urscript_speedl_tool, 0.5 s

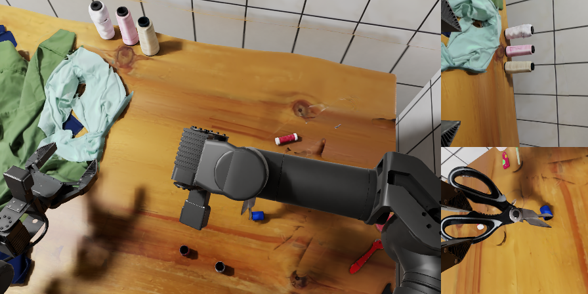R 47 764 318, 40 85 33, -87 25 42, 40. L -341 825 375, 35 26 90, 93 3 -37, 108. Camera 949, 0 91 42, 100 0 0

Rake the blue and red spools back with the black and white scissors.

speedl(in_tool([0.036, 0.015, 0.044, 0.04, 0.84, 0.54]), a=5) # right
rq_move(194) # right
speedl(in_tool([0.000, 0.000, 0.000, 0.00, 0.00, 0.00]), a=5) # left
rq_move(0) # left
